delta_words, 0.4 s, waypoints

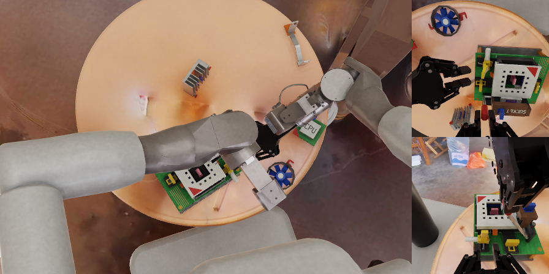R 87 1174 238, -72 50 -47, -55 -1 83, 18. L 39 1105 237, -4 99 13, -79 5 -61, 12. Camera 1304, 0 97 23, 100 0 0

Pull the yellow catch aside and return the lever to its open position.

R up 1 away 1 tipaway 0 close 1 L right 24 down 62 near 49 tipaway 10 ccw 8 tipright 11 close 12
